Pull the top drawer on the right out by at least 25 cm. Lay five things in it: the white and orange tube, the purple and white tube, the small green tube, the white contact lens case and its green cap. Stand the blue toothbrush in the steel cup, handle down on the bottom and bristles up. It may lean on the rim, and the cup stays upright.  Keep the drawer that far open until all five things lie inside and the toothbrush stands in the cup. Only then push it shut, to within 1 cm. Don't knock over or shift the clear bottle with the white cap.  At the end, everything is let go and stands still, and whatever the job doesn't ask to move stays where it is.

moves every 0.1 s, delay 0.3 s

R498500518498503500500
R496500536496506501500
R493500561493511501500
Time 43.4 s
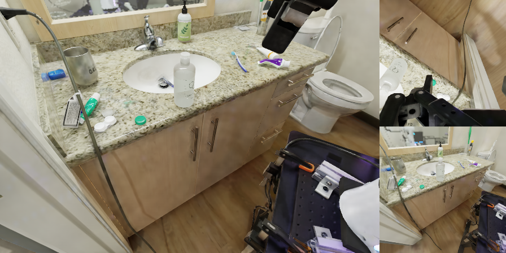C544 R524518307482598512468506406088e653454268

R490499581492513502500
R490499593492513502500
R491499598492513501500
R495500599492513501500
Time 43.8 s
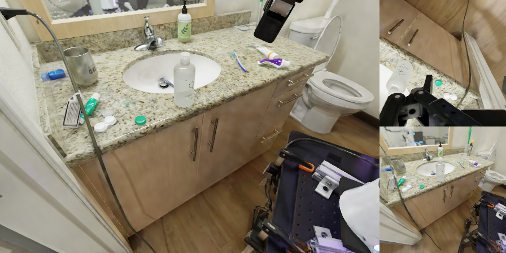C544 R524519316481598509460500408088e650452268

R498500600493512501500
R504500599494511501493
R510500598495509501493
R518503594495509502489
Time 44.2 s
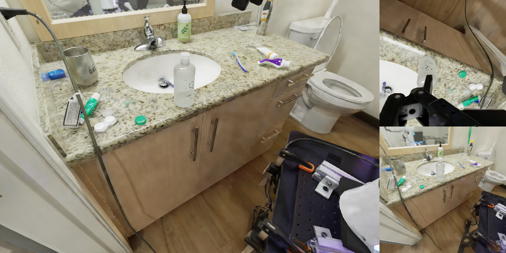C544 R524519343478598502447490416088e639445273

R524506591495508502495
R533515583495509503490
R540522578494510504495
R547532568494511505488
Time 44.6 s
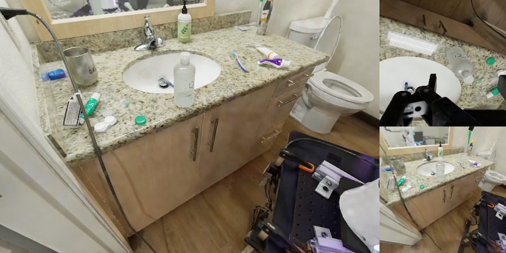C544 R530520370477597499438485423078e627440282

R552538562494511505494
R555544554495512506488
R557548548495512506495
R559551543495513506490
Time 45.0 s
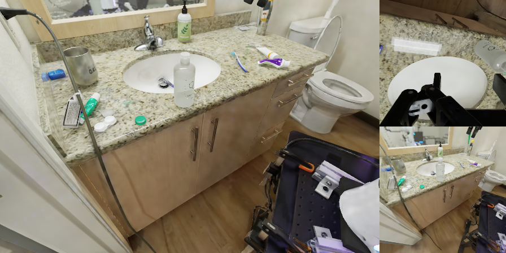C544 R544528391473596495430477432067e619438291

R560554539495513506495
R562555536495516507490
R564557535495517508495
R566557534495520509492
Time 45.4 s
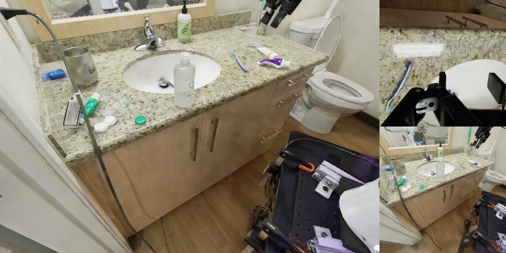C544 R563543403466594493424468444056e613438299

R568558534495522510500
R568557531494524512493
R568557529493526514500
R569557528494529517500
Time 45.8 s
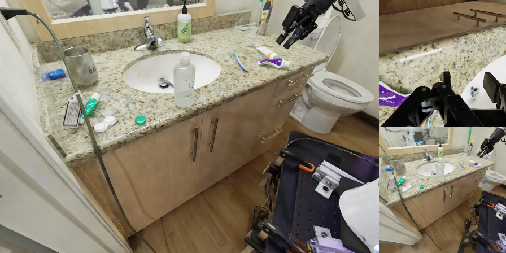C544 R582559410454589495418456463046e604441310

R570558527495531519500
R569558526498533522500
R568557525500535523500
R566555526503536524500
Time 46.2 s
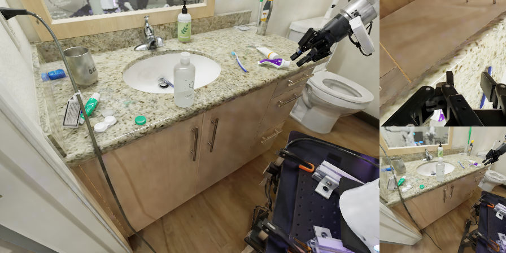C544 R606578417439579508420440496041e599451330

R564553528506537524500
R558549534509536523500
R553546539511536522500
R540539548512532519495
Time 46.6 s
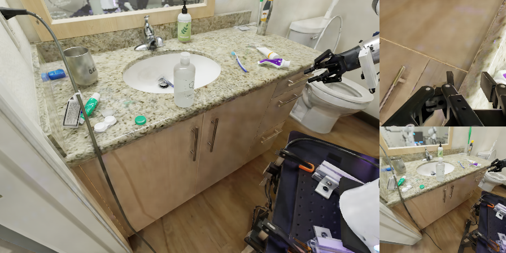C544 R625593421431566531438425522041e605463346

R530534555512529516495
R513523560511522512500
R500514562509516509500
R492505558507510506500
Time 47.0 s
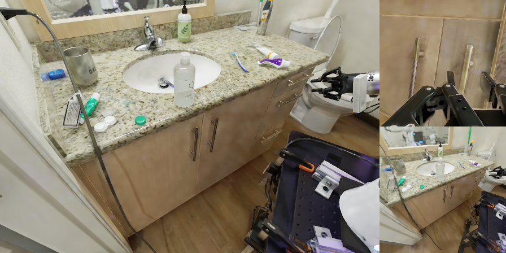C544 R640607430438547563466412533038e618477356

R490500554504508504500
R496499538501505502500
R501499523500504501500
R505500513499503501500
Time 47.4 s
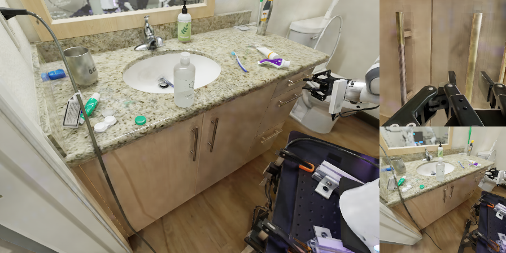C544 R640612445446536576479407529036e621486361

R506501508499503501500
R506502506499503501500
R505502506
R504501505
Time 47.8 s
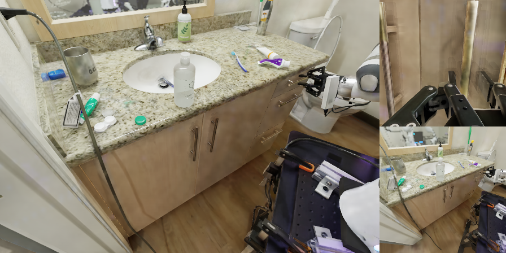C544 R638611451447534577481406528036e620488361

R502501504
R501500503
hold
hold
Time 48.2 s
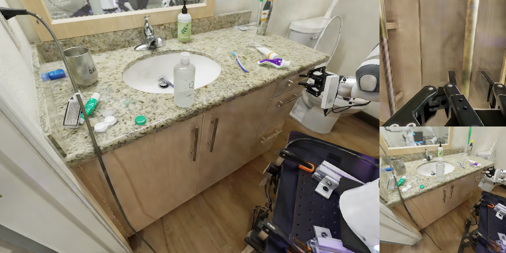C544 R639612452448534578482406529036e620488362

hold
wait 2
R500500500500500500464
R500500500500500500464
R500500500500500500467
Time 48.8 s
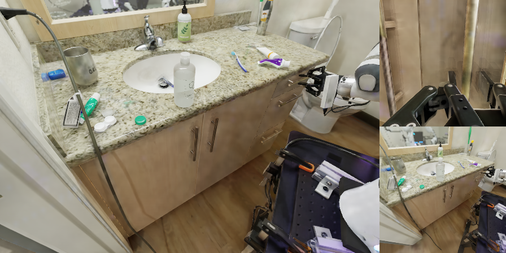C544 R639612453448535578482406529036e620489362

R500500500500500500477
R500499500501500500486
R499499500501500500487
R504499493501500500487
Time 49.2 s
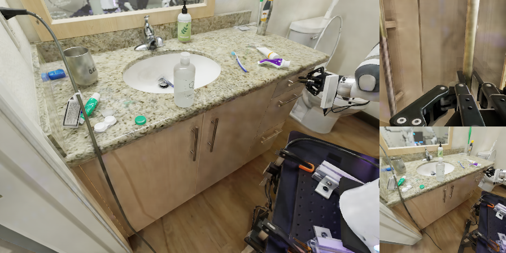C544 R639612453448535578482406530014e620489362

R509498486501500500487
R517498474500500499490
R525498462
R534498448497500497490
R540498439494500495490
R545499431489500491490
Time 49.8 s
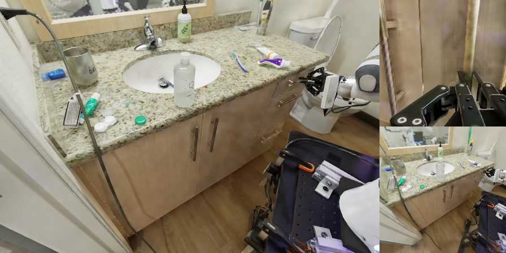C544 R640612452448534578482406530013e620488361

R547500428485500488490
R548500426481500486490
R548500425479501484490
R548500426477502483490
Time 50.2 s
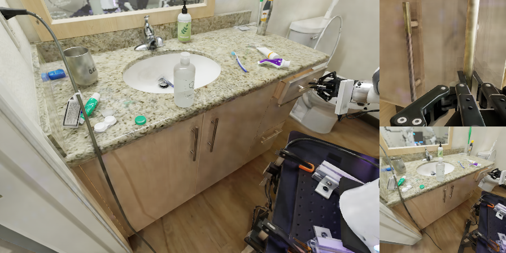C544 R648612439448540576480408534013e623485359

R547501427476502483490
R546501427476502483490
R546501427476502483490
R545501429477501484490
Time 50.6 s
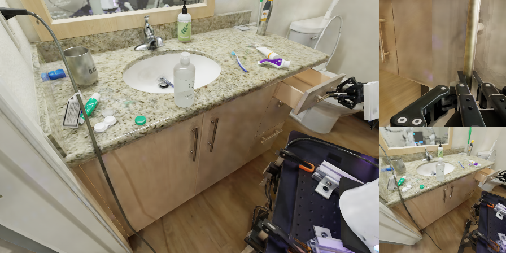C544 R660613421454558567468419549013e623477355

R544501430478501484490
R538501438481501486490
R533501446483501488490
R523500461487501491490
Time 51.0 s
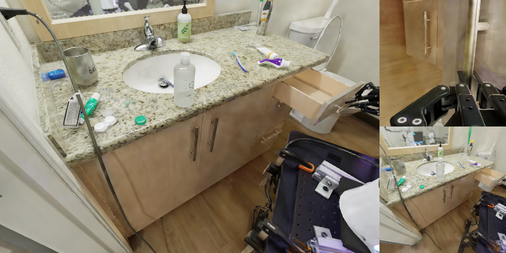C544 R672613404464577553458436564013e620472352

R515500473491500494490
R509500481494500496490
R506500485495500497490
R506500485495500497490
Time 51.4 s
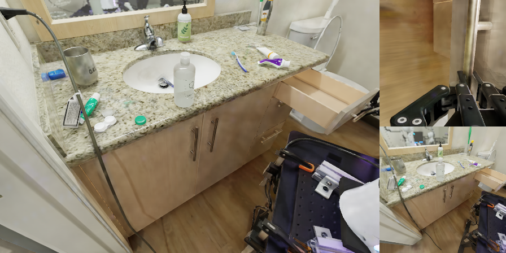C544 R680613392471586543454448572013e618470351

R506500485495500497490
R506500485495500497490
R506500485495500497490
R506500485495500497490
R506500485495500497490
R506500485495500497490
R506500485495500497490
R506500485495500497490
R506500485496500497520
R506499485496500497520
R506499485496500497519
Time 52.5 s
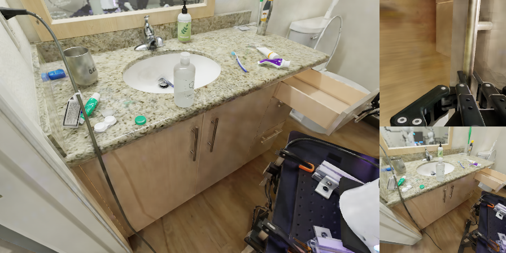C544 R680613392471586542453449572013e618470351

R501499488496500499511
R498482487496497499500
R498466484496494499500
R491442489496490498504
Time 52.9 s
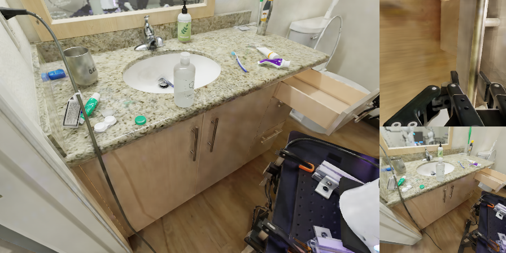C544 R682613390474588541453452574031e617469351

R483424497497487498505
R462424521498484497512
R443432540499482498507
R428450552499480497512
